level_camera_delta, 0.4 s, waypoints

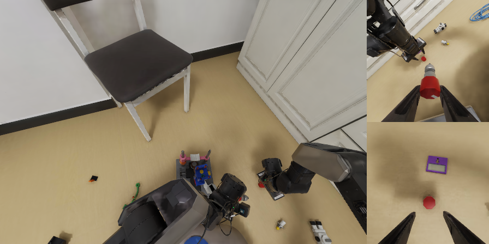R 405 754 81, 23 97 10, 40 0 -92, 48. L 205 626 23, 57 80 18, -26 38 -89, 30. Camera 823, 0 86 51, 100 0 0

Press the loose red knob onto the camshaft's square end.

R503502498500500500501 L502495503501499499484
